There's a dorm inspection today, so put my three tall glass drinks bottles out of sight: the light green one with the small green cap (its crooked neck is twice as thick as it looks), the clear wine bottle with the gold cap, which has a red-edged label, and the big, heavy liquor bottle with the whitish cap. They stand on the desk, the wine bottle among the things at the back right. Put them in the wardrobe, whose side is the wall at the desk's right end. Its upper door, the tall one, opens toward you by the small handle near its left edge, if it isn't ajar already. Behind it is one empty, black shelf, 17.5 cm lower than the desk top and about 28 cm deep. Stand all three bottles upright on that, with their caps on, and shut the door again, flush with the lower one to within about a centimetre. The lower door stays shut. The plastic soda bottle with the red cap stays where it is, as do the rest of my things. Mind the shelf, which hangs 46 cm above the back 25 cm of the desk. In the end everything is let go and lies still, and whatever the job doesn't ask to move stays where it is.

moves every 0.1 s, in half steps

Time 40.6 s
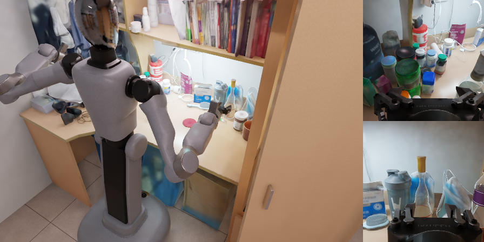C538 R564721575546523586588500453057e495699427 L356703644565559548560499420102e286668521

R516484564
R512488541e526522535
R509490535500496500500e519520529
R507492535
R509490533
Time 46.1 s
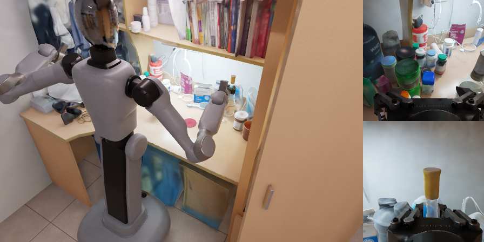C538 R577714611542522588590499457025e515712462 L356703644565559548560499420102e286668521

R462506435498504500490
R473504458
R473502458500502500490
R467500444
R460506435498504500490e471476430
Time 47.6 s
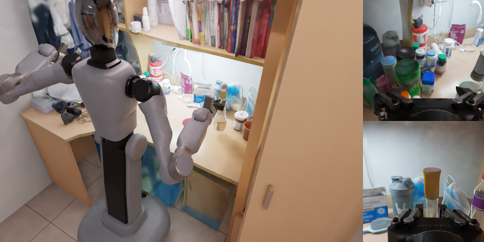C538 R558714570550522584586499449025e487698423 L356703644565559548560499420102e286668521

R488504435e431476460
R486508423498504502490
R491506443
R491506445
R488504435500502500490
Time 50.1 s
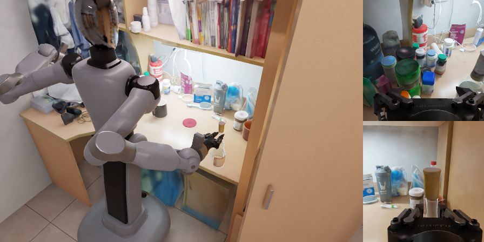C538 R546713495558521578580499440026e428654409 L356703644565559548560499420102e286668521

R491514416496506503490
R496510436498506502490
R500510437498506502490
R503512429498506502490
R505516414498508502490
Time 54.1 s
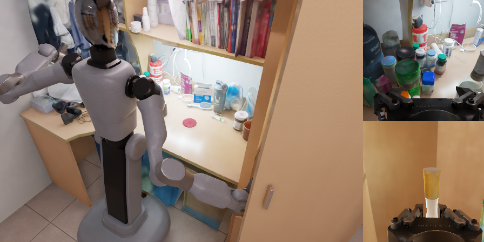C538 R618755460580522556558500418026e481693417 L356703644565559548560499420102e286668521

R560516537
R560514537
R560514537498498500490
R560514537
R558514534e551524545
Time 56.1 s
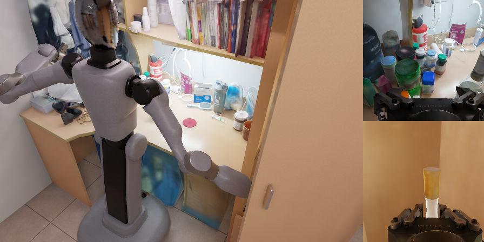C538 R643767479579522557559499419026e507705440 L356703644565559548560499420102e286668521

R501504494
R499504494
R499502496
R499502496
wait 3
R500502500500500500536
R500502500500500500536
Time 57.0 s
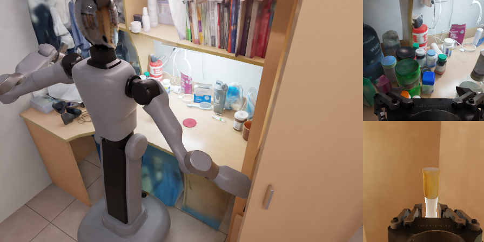C538 R643767478579522557558499419039e507704440 L356703644565559548560499420102e286668521

R498502500500500500530
R498502502500500500512
hold
hold
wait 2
R475496484
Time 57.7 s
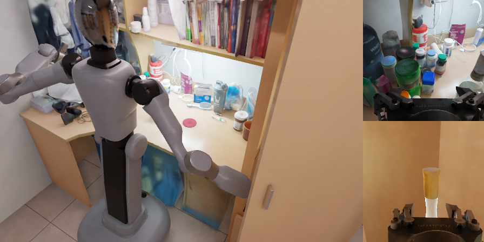C538 R643767478579522557558499419060e506704439 L356703644565559548560499420102e286668521

R452488465
R445488458
R444484462
R444482462
R441484459
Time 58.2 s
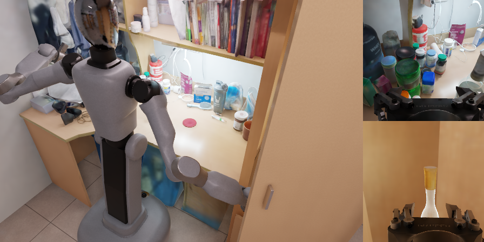C538 R629764468579522557558499419060e493700427 L356703644565559548560499420102e286668521

R441482459
R441482459
R441484460
R439486461
R439484461
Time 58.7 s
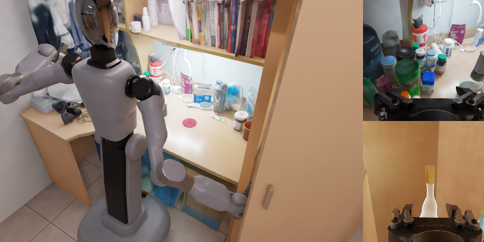C538 R614760457579522557558499419060e479695418 L356703644565559548560499420102e286668521

R439486461
R442484462e441488483
R439484461e441488485
R441484460
R438484467
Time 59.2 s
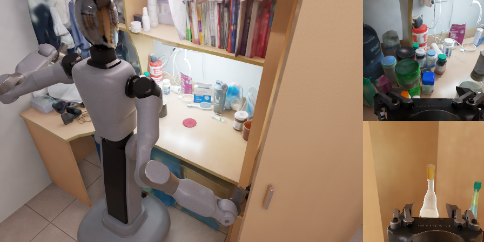C538 R598757448579522557558499419060e464691413 L356703644565559548560499420102e286668521

R435482472500498500500
R433482474
R435480484502496500500
R431480497502494500500
R433480500500494500500
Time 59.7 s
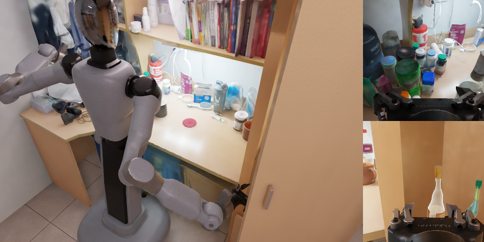C538 R581753444577522560561500421060e451685411 L356703644565559548560499420102e286668521

R433478510500492498508
R437476522502492498508e446488504
R438480528502490500506e449490508
R443478535502490498507
R446478541502490498506
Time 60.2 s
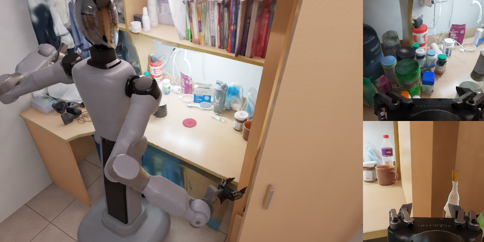C538 R565748451572520566568499426071e439680412 L356703644565559548560499420102e286668521

R444478545502490498500
R445480547502488500507
R445482549502488500506
R447482549502488498500
R450484544502490500506
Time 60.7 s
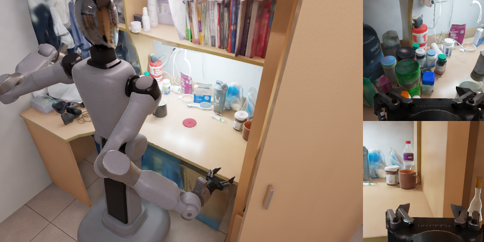C538 R551743463565518573575500433079e431676413 L356703644565559548560499420102e286668521

R459486537500492500505e485470496
R466486530500494498500e491472495
R471490523500494500500
R479494519
R482494515500496500500
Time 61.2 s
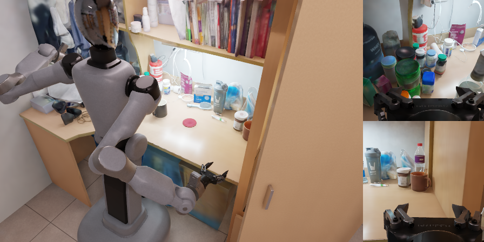C538 R544741469562518576578499437083e428671412 L356703644565559548560499420102e286668521

R489496510
R491498507
R491498507500498500500e505486495
R491496507e507484493
R491496507500496500500
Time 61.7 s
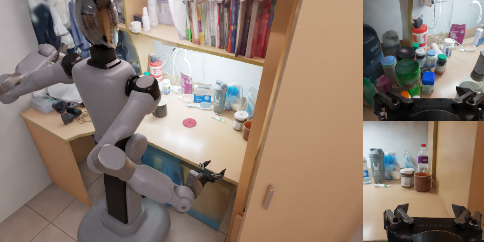C538 R541740471561518577579499438083e428669412 L356703644565559548560499420102e286668521

R491496509
R493498507
R495498505
hold
hold
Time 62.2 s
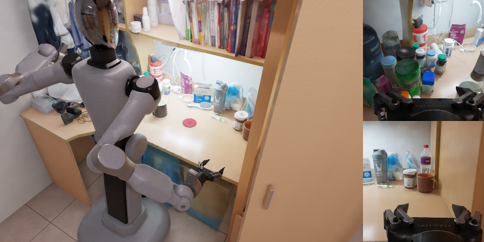C538 R540740472560517578580499439083e427668412 L356703644565559548560499420102e286668521

hold
R481494523500492500500
R463488548500482500500
R460486555500480500500
R462484554500480500500
R457484559502480500500
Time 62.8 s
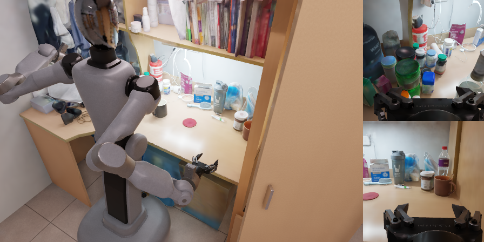C538 R532737483548517586587499451083e428665411 L356703644565559548560499420102e286668521

R455484562502478500500
R457484561500478500500
R459482559500480500500
R455482560500480500500
R455484560500478500500
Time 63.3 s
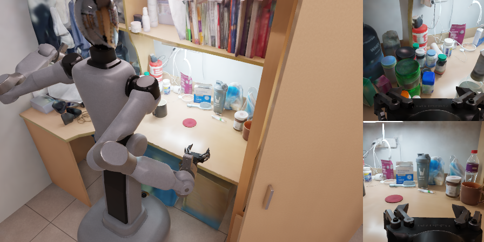C538 R520733498532517593595499468083e430663410 L356703644565559548560499420102e286668521

R455484560500478502500
R457484559500478502500
R455482560502478500500
R455482560502478500500
R455484560500480500500
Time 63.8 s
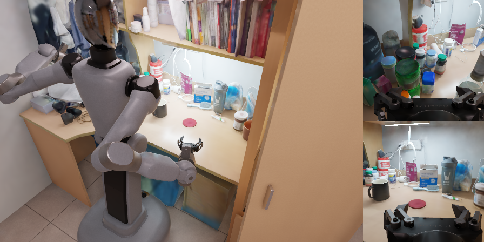C538 R509730513514518597599499486083e435663408 L356703644565559548560499420102e286668521

R457482561500478500500
R457480561502478500500
R457480561502478500500
R455482560502480500500
R455482560502480500500
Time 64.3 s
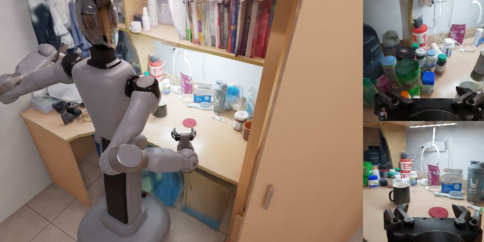C538 R498726527496518598600500504083e442665406 L356703644565559548560499420102e286668521

R455482560502480500500
R455482560502480500500
R453484560502480500500
R452484558502480500500
R452482556502480500500
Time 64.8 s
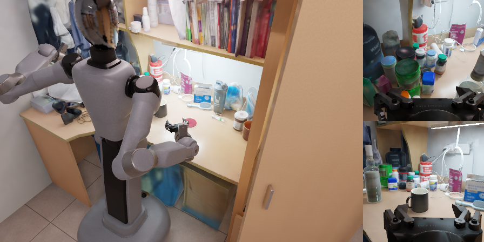C538 R486723542479518596598500521083e453671406 L356703644565559548560499420102e286668521

R452484556500480498500
R450484558502482500500
R450484556502482500500
R448488555502480500500
R450486554502480500500
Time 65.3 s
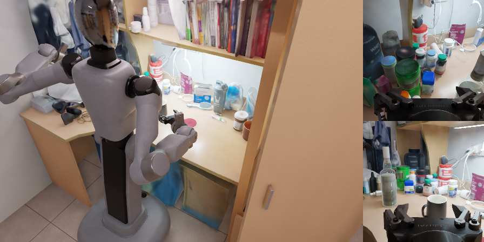C538 R474721555464518592593500537083e466681409 L356703644565559548560499420102e286668521

R450488554502482500500
R448488555502484500500e554554532
R447488553502484500500
R447486553502482500500
R447488553502482500500
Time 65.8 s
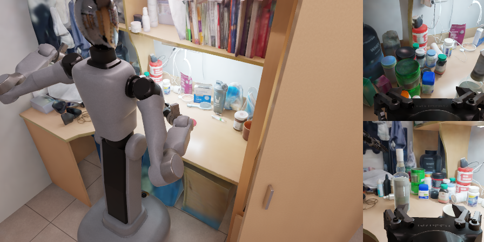C538 R461719569451517585587500550083e480694418 L356703644565559548560499420102e286668521

R447490551502484498500
R447494551502484498500
R447492551502484500500
R449494550500486500500
R449494550500486500500
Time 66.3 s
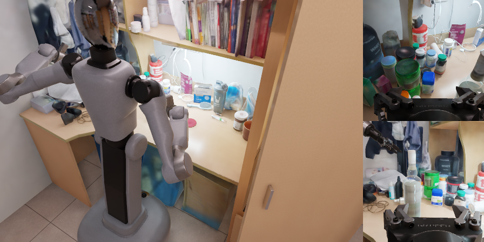C538 R447718581440518578579500561083e490709434 L356703644565559548560499420102e286668521

R447494551502486500500
R447494551502486500500
R445494549502486502500
R447496551502486502500
R447498549500486500500
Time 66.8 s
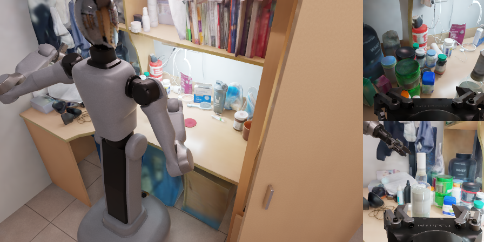C538 R433717594431517570571499570083e493722454 L356703644565559548560499420102e286668521

R447496551500486500500
R447496551500486500500
R449498548500486500500
R470498529500492500500
R476500526500494500500
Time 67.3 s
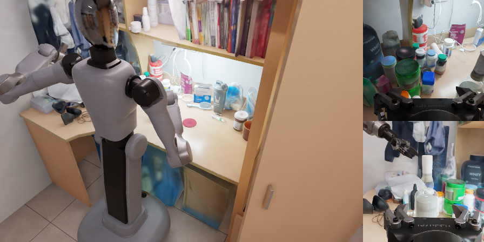C538 R421716604424517563563499577083e492729473 L356703644565559548560499420102e286668521

R472502529500492500500
R470498529500492500500
R477500524500494498500
R480500517
R486500514500496500500
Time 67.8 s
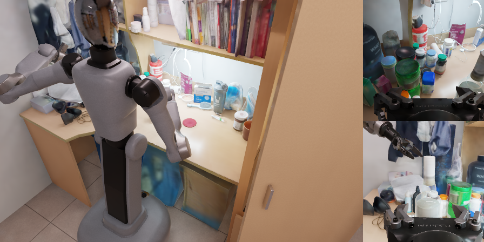C538 R415716609421517558559499581083e492731483 L356703644565559548560499420102e286668521

R490502512
R494500511500496500500
R491500507e517494518
R493500509e519494517
R493504507
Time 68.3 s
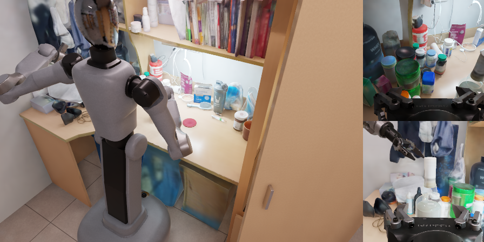C538 R413716612419517557557499582083e493730487 L356703644565559548560499420102e286668521

R495502509500498500500
R497500507
hold
hold
hold
R476506516
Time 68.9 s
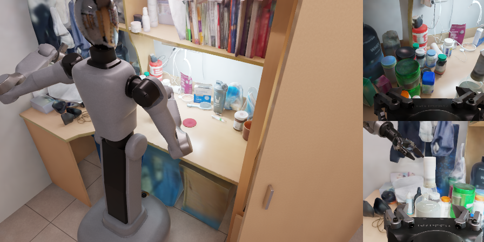C538 R411716613419517556557499582083e493730489 L356703644565559548560499420102e286668521

R450510532
R443510535
R445512537e490500550
R443514539e494498554
R443516535
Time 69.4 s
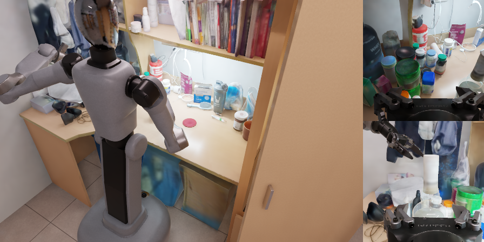C538 R397719622419517556557499582083e488731500 L356703644565559548560499420102e286668521

R454512529
R464510526
R469508525e510490537
R469508523e518486540
R480512515
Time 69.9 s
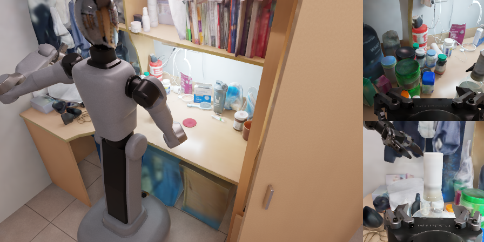C538 R388721628419517556557499582083e487730508 L356703644565559548560499420102e286668521

R485508510
R493502505500500500460
R498502502500500498460e514494510
R502502502500500498460e515494508
R504504501500500498460
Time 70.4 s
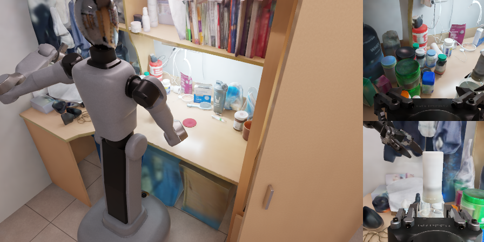C538 R387721630419517556557499582044e488730511 L356703644565559548560499420102e286668521

R502504500498500500460
R502504500498500500460
R500504498500500500460
R500470498
R500438498
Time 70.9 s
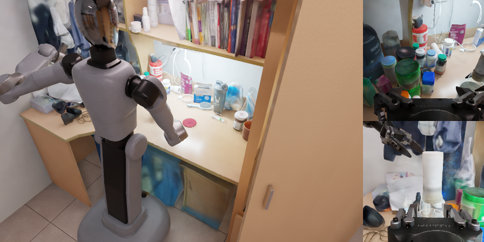C538 R387720629419520555557500582044e488729511 L356703644565559548560499420102e286668521

R500442502e518488524
R497448507507500505490e515490518
R496470503506500501490
R498478500
R498472502505498503490
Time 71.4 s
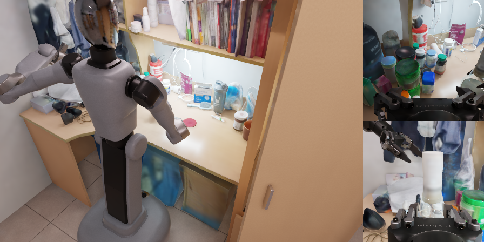C538 R387717629419520555557500582044e490728513 L356703644565559548560499420102e286668521

R498472502505500503490
R499478504
R496486501
R498492500
R500496500
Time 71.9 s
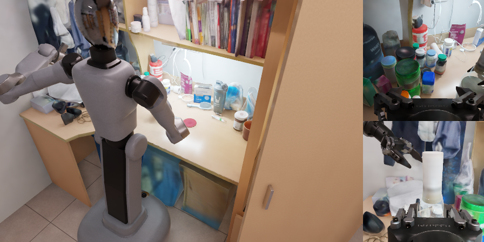C538 R387714629419518556557499582044e491728513 L356703644565559548560499420102e286668521

hold
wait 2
R522490483
R545482467500502500490
R555482463
R557482463500504500490e560482458
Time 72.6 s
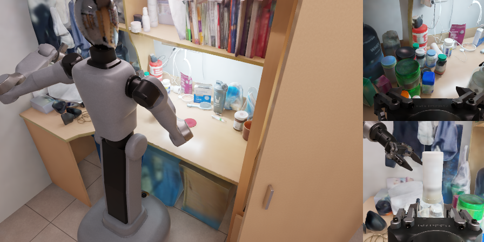C538 R395710624420517557558500582044e496727507 L356703644565559548560499420102e286668521

R556480459500504500490e564478454
R558484459501504496490
R558482459502504498490
R558482459500506500490
R558482459
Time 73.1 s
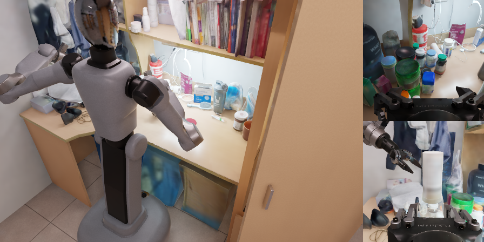C538 R409704613422517560561500579044e508723494 L356703644565559548560499420102e286668521

R558482459500504498490e552468445
R561484460500506498490e554462445
R561484462
R563486462500506498490
R565490464500506498490
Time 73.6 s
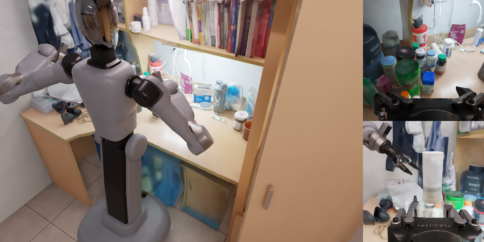C538 R424699603424517563564500577044e518714479 L356703644565559548560499420102e286668521

R563490464500506498490
R566494466500506498490e538446431
R567496465500506498490e535438428
R567500465497508496490
R570502467498508498490
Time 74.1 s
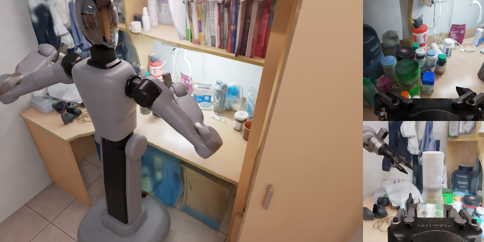C538 R439696594427516567568500574044e525701462 L356703644565559548560499420102e286668521

R568502467500508498490
R572506471497508496490
R572508471497508496490
R573510473498510498490
R573514473498510498490e505418443
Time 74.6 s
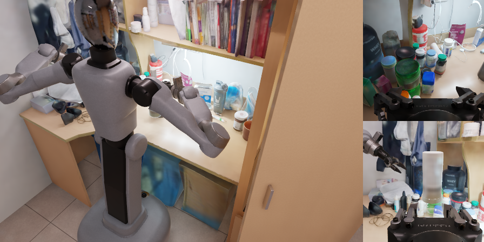C538 R456695586432516572572499569044e529682446 L356703644565559548560499420102e286668521

R575518474497510496490e507410452
R577520476495510497490
R577520476495510497490
R575522472495512497490
R570528469495510497490e435552435
